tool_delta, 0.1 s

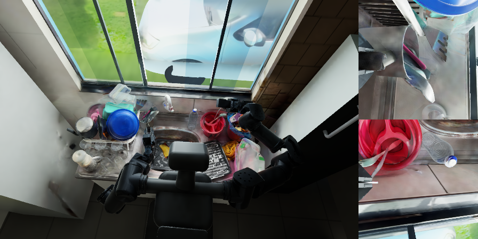R 300 990 718, -27 79 56, 11 -55 83, 3. L -198 1215 665, -10 16 98, 99 0 10, 23. Camera 1385, 1 85 53, 100 -1 0

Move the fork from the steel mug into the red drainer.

R502510508500500500497 L500500500500500500513
